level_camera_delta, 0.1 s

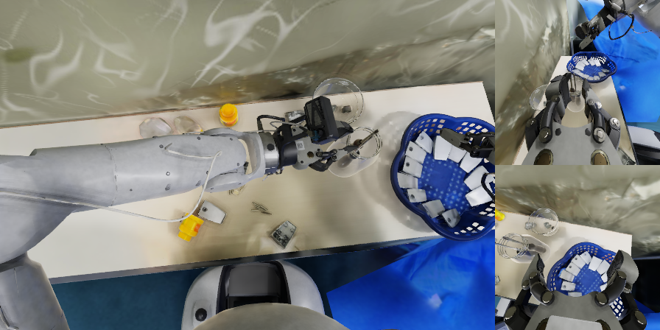R 447 567 222, -23 58 78, 96 -1 29, 121. L 191 541 171, 97 13 19, 19 1 -98, 19. Camera 797, 0 97 22, 100 0 0

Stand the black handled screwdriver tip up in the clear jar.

R500500500 L472497500500500500501
